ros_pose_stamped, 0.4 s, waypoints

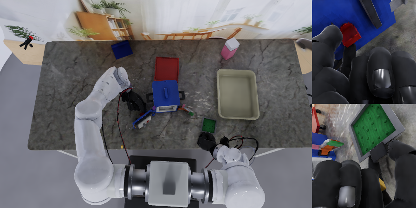R 267 -228 28, 59 -26 -76, -27 -95 12, 24, tips -9 -126 211, -1 -152 199, -25 -123 111, 3 -113 108, 6 -116 93. L 370 121 75, -61 -79 5, -5 -2 -100, 16, tips 21 142 194, 29 163 184, -4 137 98, 19 125 96, 23 129 78. Camera -14 32 1277, 34 2 -94, 4 -100 0
right_pose: {position: {x: 0.2668, y: -0.2281, z: 0.0277}, orientation: {x: 0.932, y: -0.110, z: 0.330, w: 0.103}}
right_gripper: {position: 0.0239}
right_thumb: {thumb_x: -0.0092, thumb_y: -0.1255, thumb_z: 0.2114}
right_index: {index_x: -0.0009, index_y: -0.1523, index_z: 0.1985}
right_middle: {middle_x: -0.0249, middle_y: -0.1230, middle_z: 0.1114}
right_ring: {ring_x: 0.0031, ring_y: -0.1132, ring_z: 0.1076}
right_little: {little_x: 0.0057, little_y: -0.1165, little_z: 0.0929}
left_pose: {position: {x: 0.3703, y: 0.1210, z: 0.0752}, orientation: {x: -0.210, y: -0.658, z: 0.681, w: 0.243}}
left_gripper: {position: 0.0161}
left_thumb: {thumb_x: 0.0214, thumb_y: 0.1425, thumb_z: 0.1936}
left_index: {index_x: 0.0291, index_y: 0.1628, index_z: 0.1844}
left_middle: {middle_x: -0.0040, middle_y: 0.1369, middle_z: 0.0980}
left_ring: {ring_x: 0.0192, ring_y: 0.1251, ring_z: 0.0964}
left_little: {little_x: 0.0228, little_y: 0.1289, little_z: 0.0783}

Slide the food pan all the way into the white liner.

right_pose: {position: {x: 0.2540, y: -0.2007, z: 0.0672}, orientation: {x: 0.933, y: -0.088, z: 0.335, w: 0.095}}
right_gripper: {position: 0.0000}
right_thumb: {thumb_x: -0.0093, thumb_y: -0.1255, thumb_z: 0.2114}
right_index: {index_x: -0.0010, index_y: -0.1525, index_z: 0.1987}
left_pose: {position: {x: 0.3700, y: 0.1211, z: 0.0751}, orientation: {x: -0.209, y: -0.658, z: 0.681, w: 0.243}}
left_gripper: {position: 0.0186}
left_thumb: {thumb_x: 0.0221, thumb_y: 0.1429, thumb_z: 0.1932}
left_index: {index_x: 0.0292, index_y: 0.1626, index_z: 0.1842}
left_middle: {middle_x: -0.0042, middle_y: 0.1370, middle_z: 0.0979}
left_little: {little_x: 0.0229, little_y: 0.1289, little_z: 0.0784}
